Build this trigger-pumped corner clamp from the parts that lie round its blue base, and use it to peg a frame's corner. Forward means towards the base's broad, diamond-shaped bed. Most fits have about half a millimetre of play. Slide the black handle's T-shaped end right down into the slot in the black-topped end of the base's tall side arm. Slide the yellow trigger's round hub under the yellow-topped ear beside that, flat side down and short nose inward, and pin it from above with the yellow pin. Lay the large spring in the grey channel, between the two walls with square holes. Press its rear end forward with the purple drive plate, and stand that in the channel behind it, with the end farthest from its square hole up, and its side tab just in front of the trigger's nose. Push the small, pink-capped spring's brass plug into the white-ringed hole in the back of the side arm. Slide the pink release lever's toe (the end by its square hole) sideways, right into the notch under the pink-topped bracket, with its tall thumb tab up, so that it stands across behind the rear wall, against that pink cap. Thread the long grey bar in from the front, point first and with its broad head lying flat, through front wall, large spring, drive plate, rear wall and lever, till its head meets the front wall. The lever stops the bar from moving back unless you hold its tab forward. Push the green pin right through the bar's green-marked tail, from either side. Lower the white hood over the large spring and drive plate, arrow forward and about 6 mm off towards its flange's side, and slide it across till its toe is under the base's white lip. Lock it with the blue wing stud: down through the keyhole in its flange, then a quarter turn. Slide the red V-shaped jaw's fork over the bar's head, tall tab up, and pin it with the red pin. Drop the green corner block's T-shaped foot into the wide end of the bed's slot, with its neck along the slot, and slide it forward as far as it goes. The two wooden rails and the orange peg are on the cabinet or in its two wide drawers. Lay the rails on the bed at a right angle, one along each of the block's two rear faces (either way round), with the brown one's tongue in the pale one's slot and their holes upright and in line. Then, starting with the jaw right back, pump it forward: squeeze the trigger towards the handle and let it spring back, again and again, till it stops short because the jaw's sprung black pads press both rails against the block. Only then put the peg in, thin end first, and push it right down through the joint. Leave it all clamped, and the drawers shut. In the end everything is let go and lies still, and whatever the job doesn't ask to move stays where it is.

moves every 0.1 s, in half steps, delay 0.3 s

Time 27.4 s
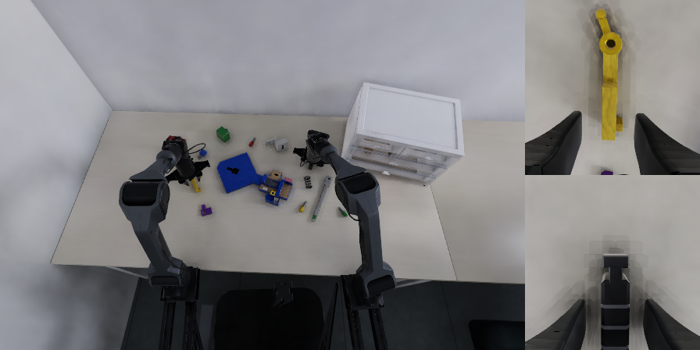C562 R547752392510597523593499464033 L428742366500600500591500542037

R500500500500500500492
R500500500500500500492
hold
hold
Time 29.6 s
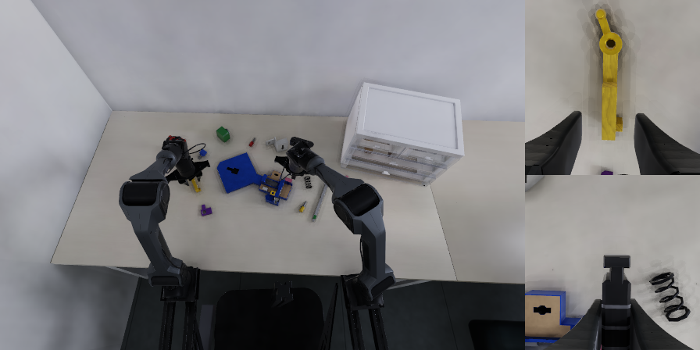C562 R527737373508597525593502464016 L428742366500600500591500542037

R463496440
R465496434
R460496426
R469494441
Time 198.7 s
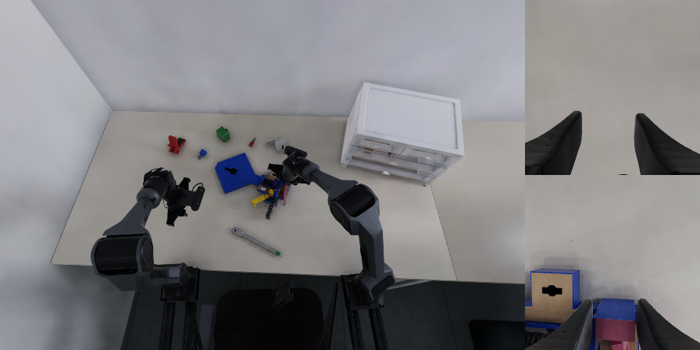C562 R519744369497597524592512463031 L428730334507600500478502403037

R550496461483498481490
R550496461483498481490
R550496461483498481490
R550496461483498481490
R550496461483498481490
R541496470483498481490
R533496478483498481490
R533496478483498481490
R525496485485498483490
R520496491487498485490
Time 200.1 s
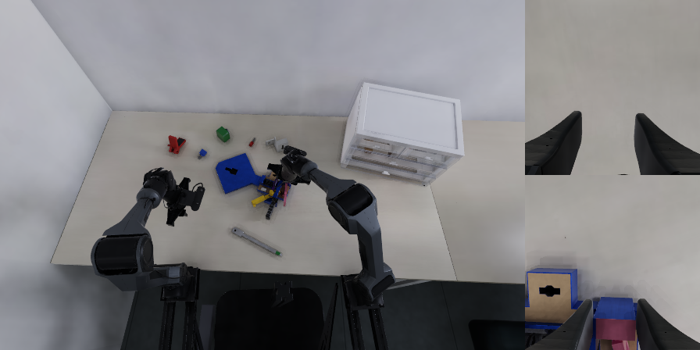C562 R520744368501598520592507462030 L428730334507600500478502403037

R504498506496498492490
R501498510498496492490
R499498512500496494490
R499498510500496496514
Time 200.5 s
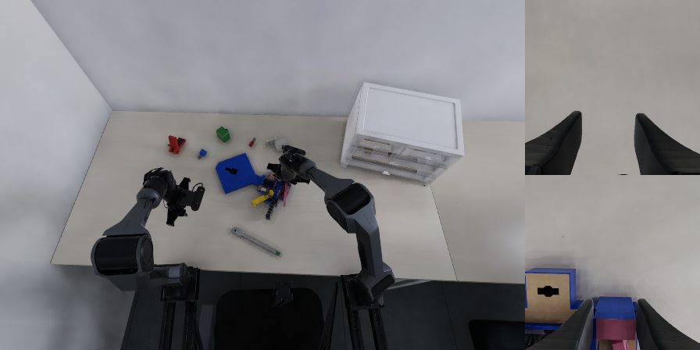C562 R520744368503598517592504461030 L428730334507600500478502403037

R500498508502496496513
R500498508502496498509
R500496506
R500494506
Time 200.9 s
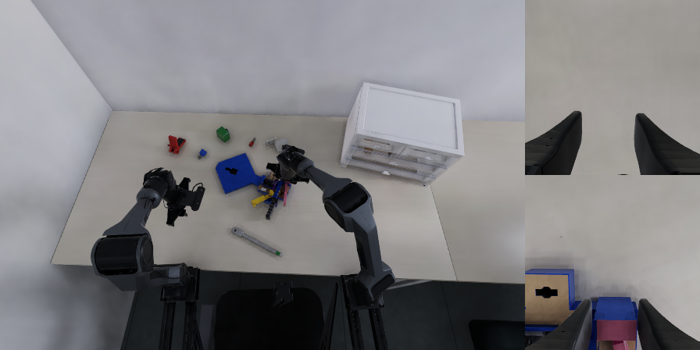C562 R520744368505599515592501461032 L428730334507600500478502403037

R500494506
R500496504
hold
hold
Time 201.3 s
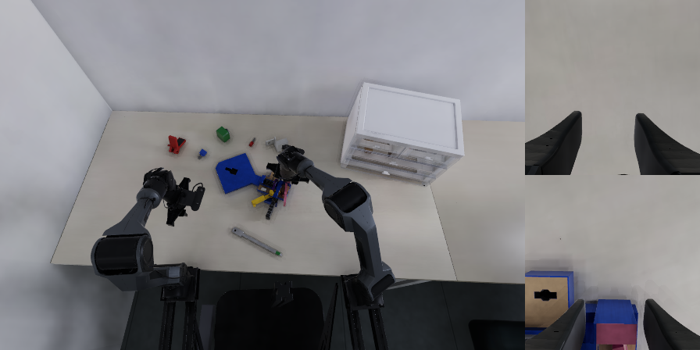C562 R520745369506599516592501462041 L428730334507600500478502403037

hold
R500474498
R500448496
R502424492504500502500
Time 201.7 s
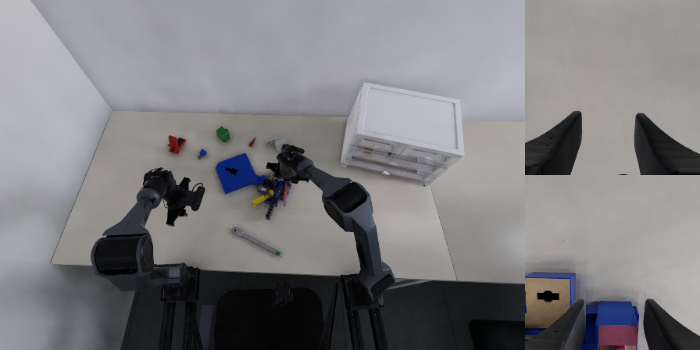C562 R520744369506599516593501463041 L428730334507600500478502403037

R503406488508500506500
R501408488510500507500
R499412482513500511500
R499416472513498513500
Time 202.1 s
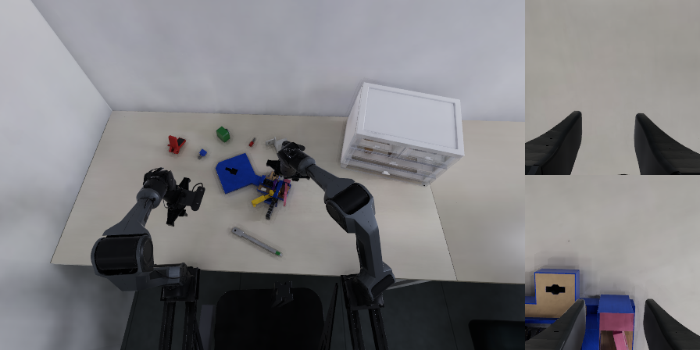C562 R520740370506598517593500463041 L428730334507600500478502403037

R498428470511498511500
R470446463509494520500
R444462459507490528500
R420486456506486534500
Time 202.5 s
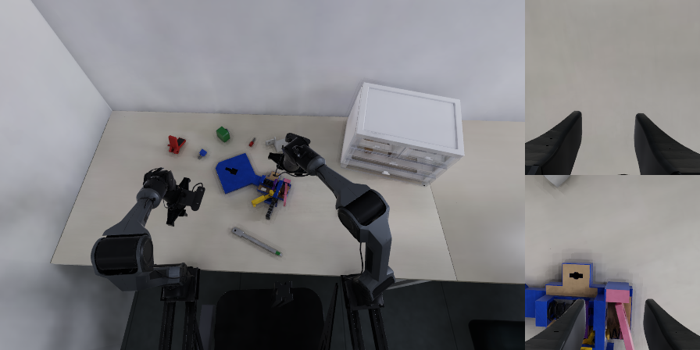C562 R520724369501597525593508463041 L428730334507600500478502403037

R408502459504486536500
R406508463504488536500
R408508463504490538500
R408504461506492538500
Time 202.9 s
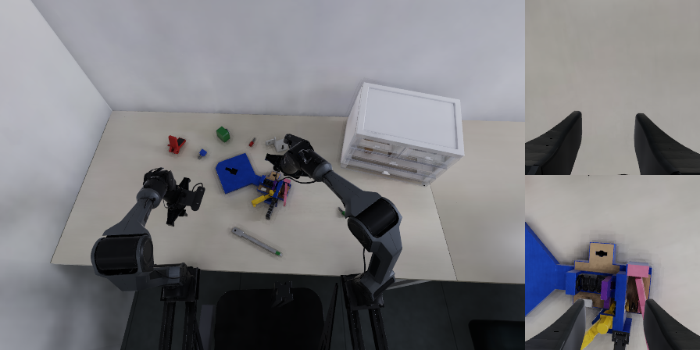C562 R515717364489595529592520467041 L428730334507600500478502403037

R414502462506494538500
R414498460506500540500
R414496458508502542500
R430494465508504536500
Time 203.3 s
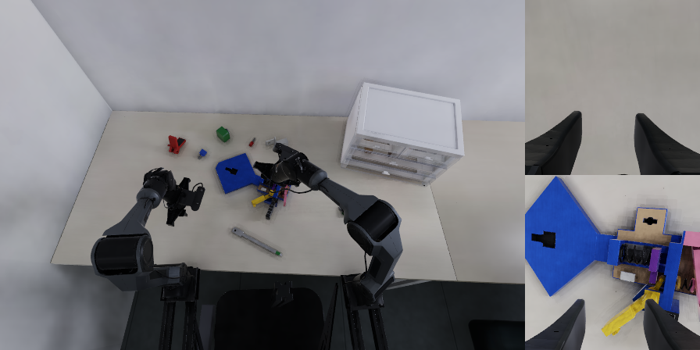C562 R499720357468590529588539474041 L428730334507600500478502403037

R436492467510510538500
R440492467512518541500
R459494472516528541500
R477496477518534537500
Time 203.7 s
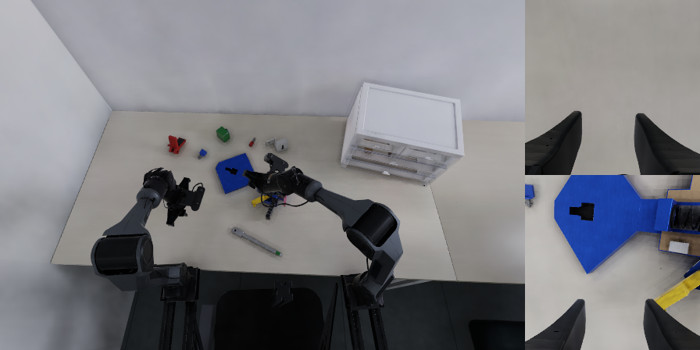C562 R487722351452582532579556475041 L428730334507600500478502403037

R505498488519538527500 L528508501500504500500
R526498497517540519500 L558516501500510500500
R536498500515536511500 L566520501500512500500
R550502501516536505500 L572526492498512500500
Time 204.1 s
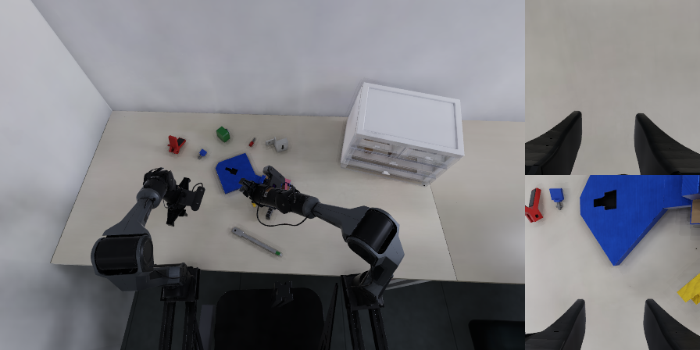C562 R480723346443569545563572471041 L428730334507600500477502403037

R560504499518536501500 L577530484496512500500
R560506499516532499500 L571530482494510500500
R570506498516532493500 L571532476494510502500
R580504498516532491500 L575532472496510502500
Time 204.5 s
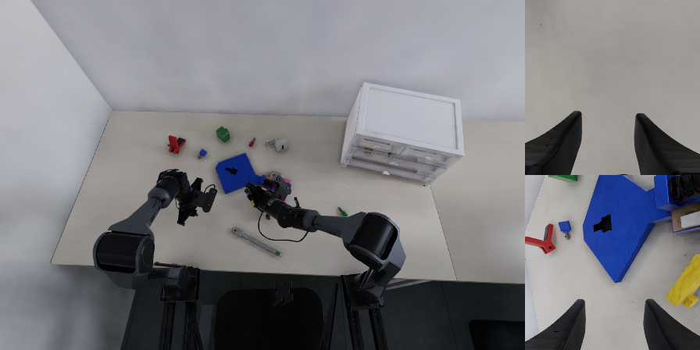C562 R486725346449561560553578465041 L439731334507600501470503405037

R576502496515530489500 L567530471496510502500
R584502496515530487500 L564530465496510502500
R590500493517532485500 L566532459496512502500
R586500492515528485500 L560530461496510502500
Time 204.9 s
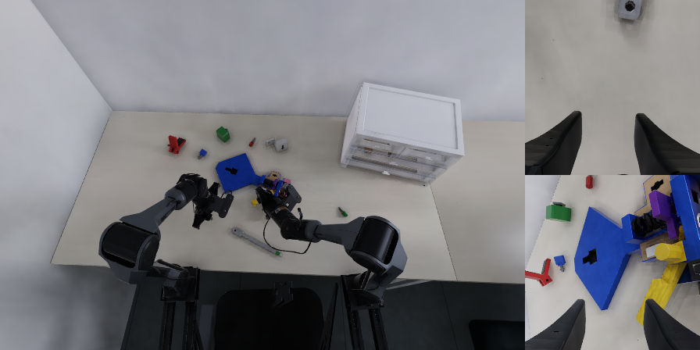C562 R494726345461558571550579463041 L450734332506600499464502407037

R590498489515528481500 L558530455498510502500
R593494487515528479500 L557530449498510502500
R589492487515526479500 L553530449498510504500
R584508490513524475490 L530522466498506504500
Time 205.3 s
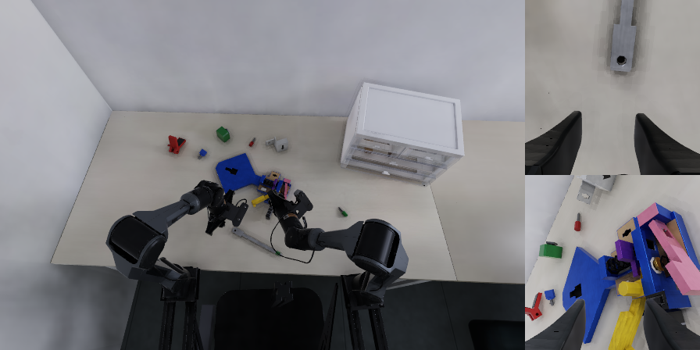C562 R507727345477555581550578462041 L461738327506600498457501410037

R574524490510522469490 L511516483
R554522493507516476495 L500512492
R532534494503510478468 L496510494
R516538497499506482468 L496510494
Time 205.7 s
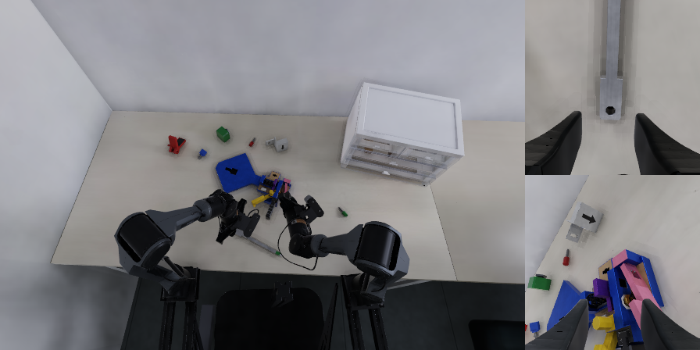C562 R520727343495550587554575460034 L470741320506600498452501412037

R508540498499504482483 L494510494
R504532500499502486500 L496508496
R502524502501502490500 L496504498
R504518502501502490500
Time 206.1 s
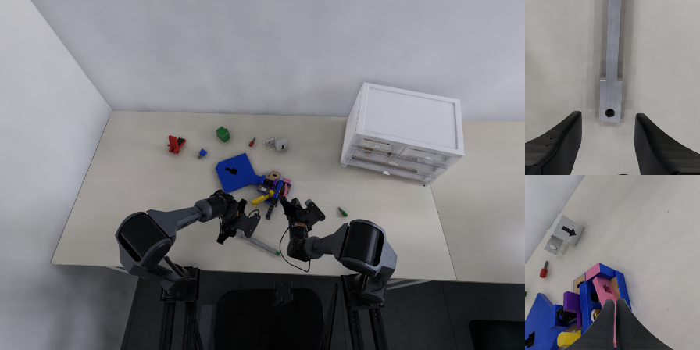C562 R524734343505550587560568458000 L471742319505600498452500412037

R502514502502502492500
R502512502502502492500
R504512502502502492500
R504514500502502492500
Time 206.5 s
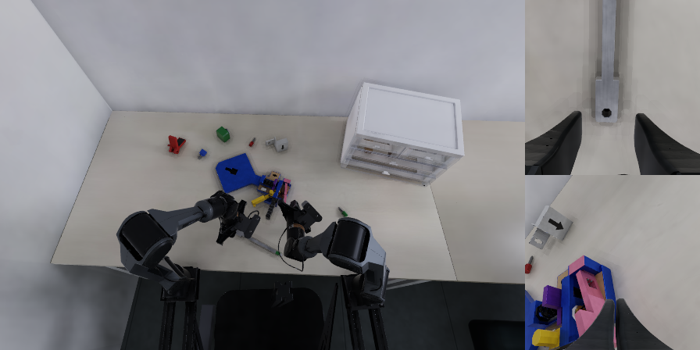C562 R524739343507551586563564456000 L470742319504600497452500412037

R506508500502502494500
R506502500
R506496500
R508496500
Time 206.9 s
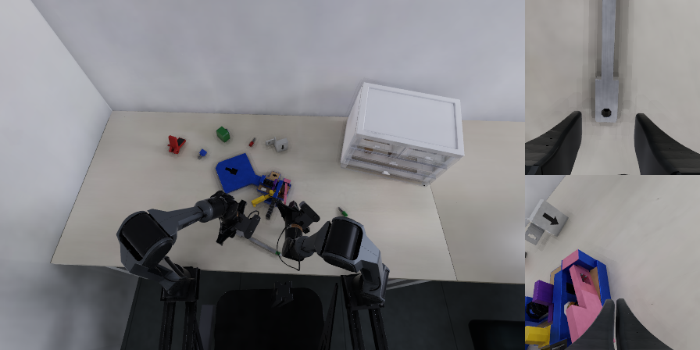C562 R523741343508552585565562456000 L470742319504600497452500412037

R508498500
R508498500
R508498500
R506498498
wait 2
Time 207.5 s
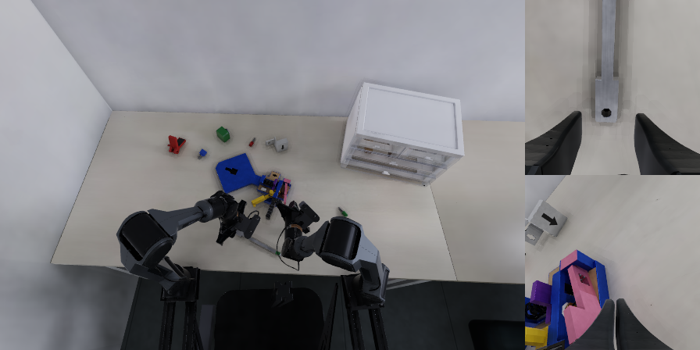C562 R524741343509551585566562456000 L470742319504600497452500412037

hold
hold
L504518500
L506530502
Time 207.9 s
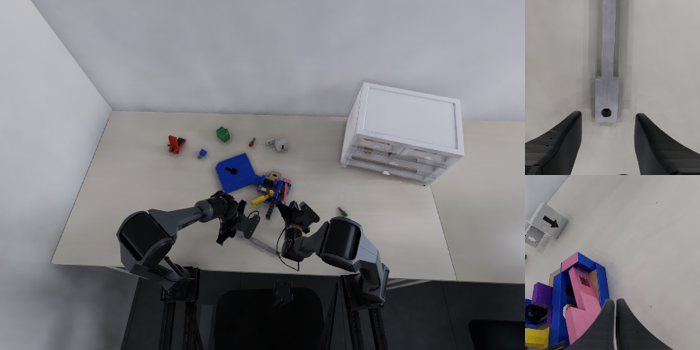C562 R524741343510550586565562456000 L470742319504600497452500412037

L506532502
L506530500
L506526500
L506522498
L506514498
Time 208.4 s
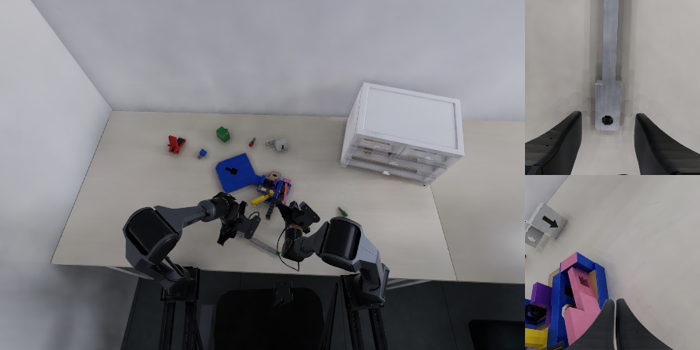C562 R524741343510550586566561456000 L470746319504600497452499412037

L504514498
L504516498
L504518498
L506518498
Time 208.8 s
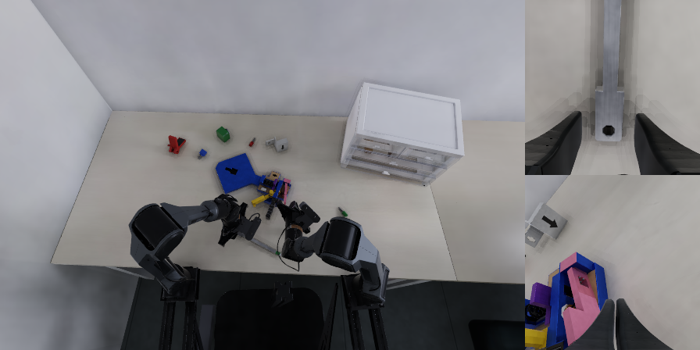C562 R524741343510550586566561456000 L470749320503600498452500412037

L506512496
L506506496
L504502496
L504502496
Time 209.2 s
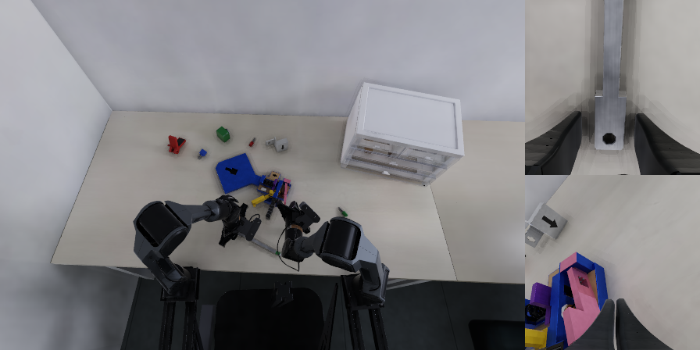C562 R524741343510550586566561456000 L470752320503600498452500412037

L504502496
L504502496
L504502496
L504502496
L504502496498502498472
L502502496498502498472
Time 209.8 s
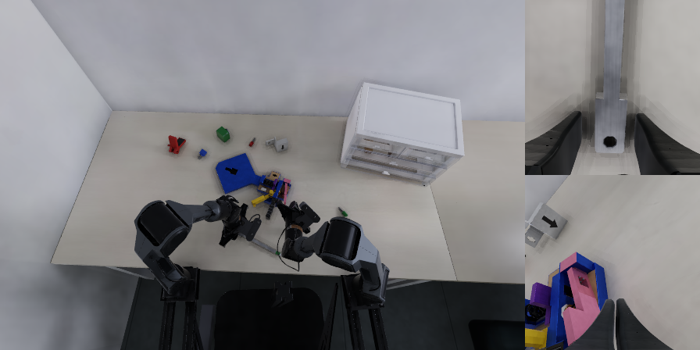C562 R524741343510550586566561456000 L471753320504600498452500412037

L500500496498502500485
L498502496498500500489
L498502498498498500489
L498500498498500500490
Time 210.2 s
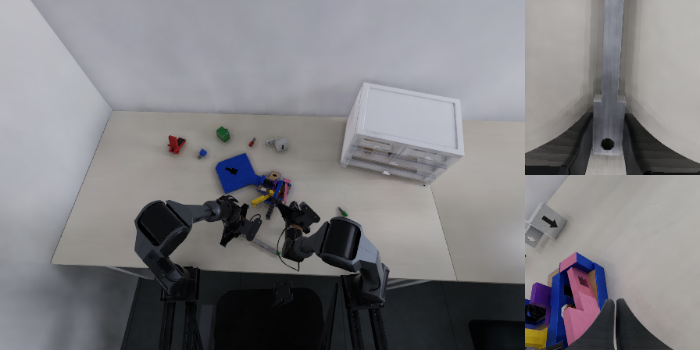C562 R524741343510550586566561456000 L471753320505600498451501413020

hold
hold
hold
hold
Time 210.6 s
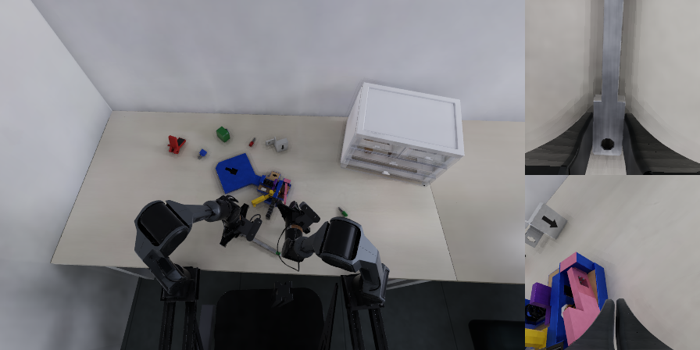C562 R524741343510550586566561456000 L472753320505600498451501413020

L498478500
L496456500
L493440524500496500490
L495428554506496496490
L497440558508496496490
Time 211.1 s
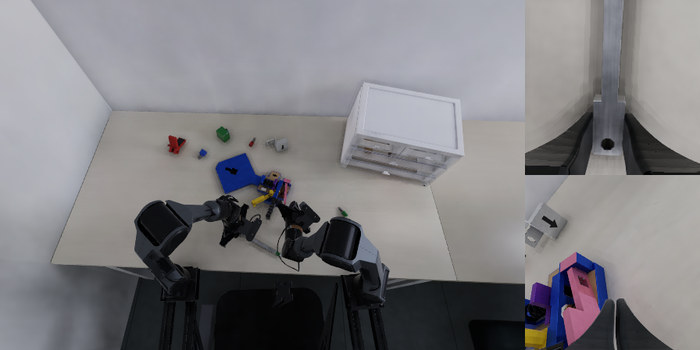C562 R524741343510550586566561456000 L471752319504600497451499413020

L489446565508498496490
L482446571508498498490
L476442581510498497490
L470438584512498497490
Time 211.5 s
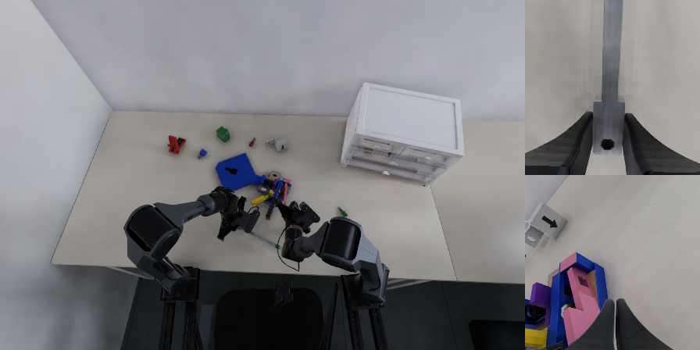C562 R524741343510550586566561456000 L470744324505600496454499411020

L464436580510498497490
L460436578510498497490
L454434572510498499490
L449434569510498499490
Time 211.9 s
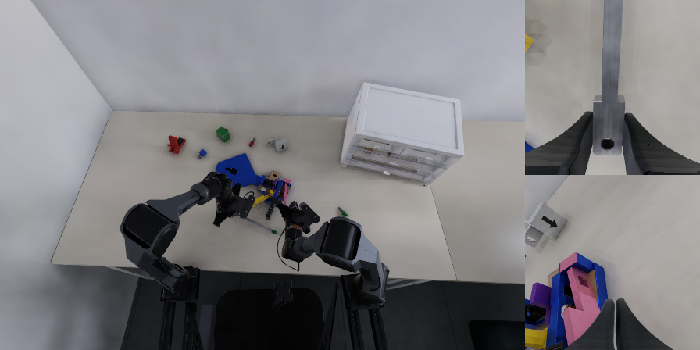C562 R524741343510550586566561456000 L466738335507600498456501410020

L447434565510496499490
L441436565510496501490
L437436563510496501490
L443444555510498501490
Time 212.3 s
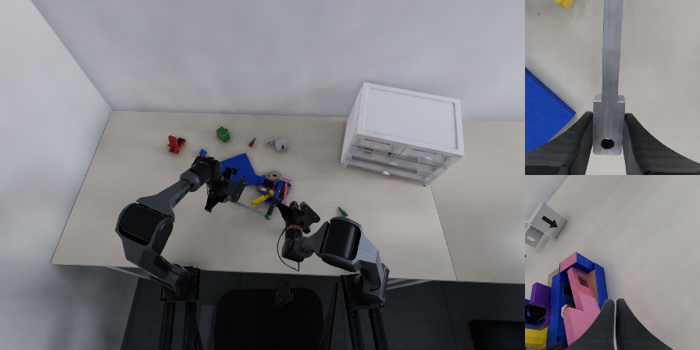C562 R524741343510550586566561456000 L459730345508600500459503409020

L447458561508498504490
L452470571504498504490
L463478558
L473494563
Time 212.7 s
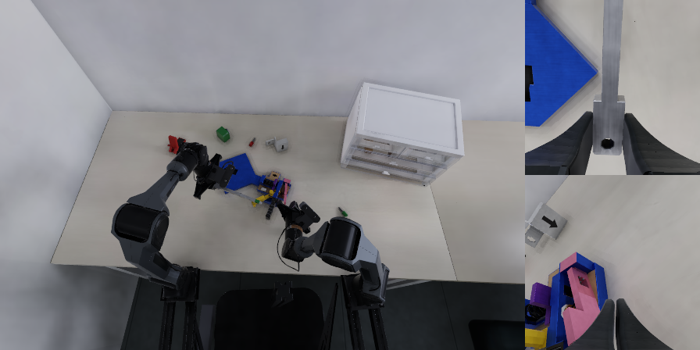C562 R524741343510550586566561456000 L451722355509600504461507408020

L480506571500500504490
L485506567
L489516567
L495526566500500504490
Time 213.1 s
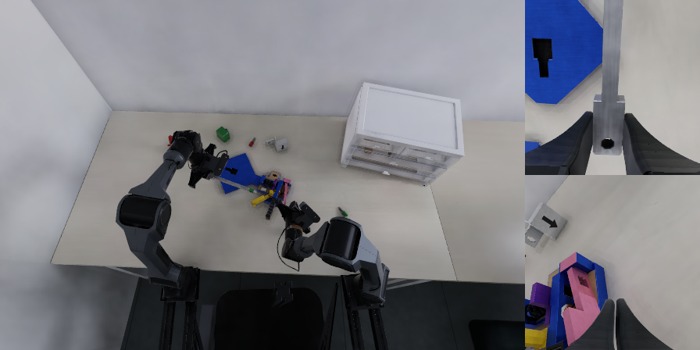C562 R524741343510550586566561456000 L447722364508600503462506408020

L498534570
L497542568498500502490
L497542562
L497538556500500502490
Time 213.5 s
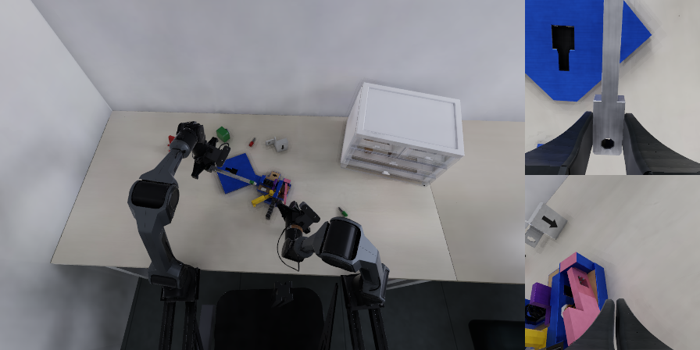C562 R524741343510550586566561456000 L447728375507600501462504408020

L496528546
L500520536502500502490
L499514526
L501510522
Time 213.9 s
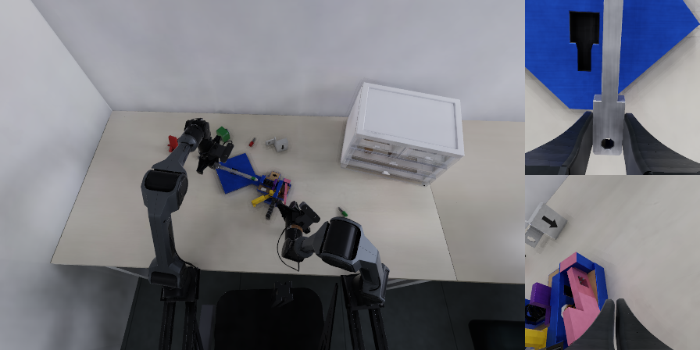C562 R524741343510550586566561456000 L448739383507600498462500408020

L501504520
L501500522506498502490
L503498524506498502490
L505496524508500502490
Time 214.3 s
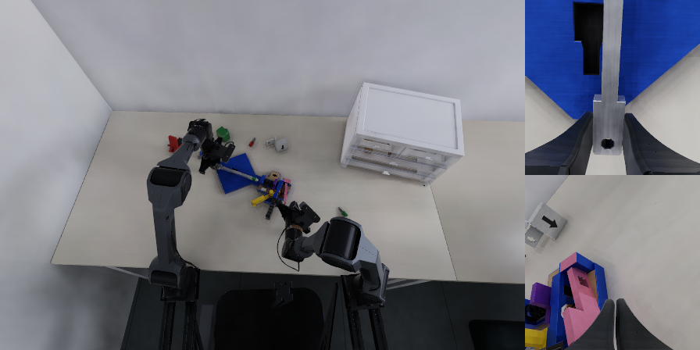C562 R524741343510550586566561456000 L448745385506600495462498408020

L505498522508500502490
L503496520508500502490
L501490520506498502490
L499484518508498502490
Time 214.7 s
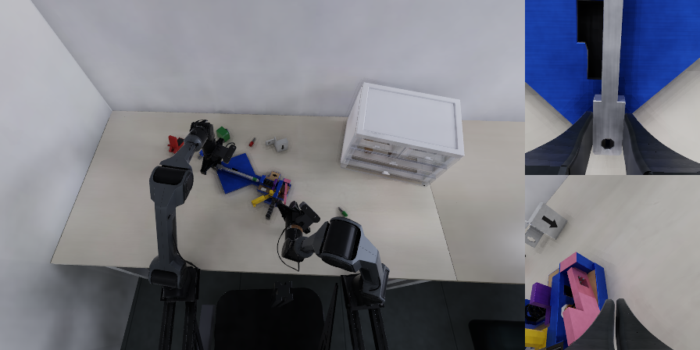C562 R524741343510550586566561456000 L449748386506600495462497408020

L499482516508498502490
L499482514506500502490
L497482514506500502490
L499482512
